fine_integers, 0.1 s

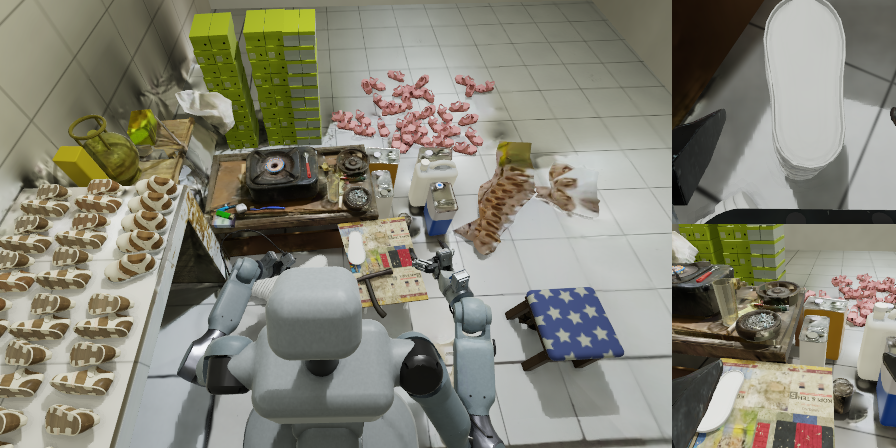R 419 -330 549, 93 26 -26, 27 -96 2, 101. L 506 121 201, 36 -62 -69, -87 -50 0, 101. Camera -166 -37 1580, 55 0 -84, -2 -100 -1
41865,-32967,54939,-23582,-3528,-18089,10140,50631,12055,20062,22328,-12878,9498,10140

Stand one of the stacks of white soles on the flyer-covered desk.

41865,-32967,54939,-23582,-3528,-18089,10140,51033,11264,19235,22344,-12859,9473,10140
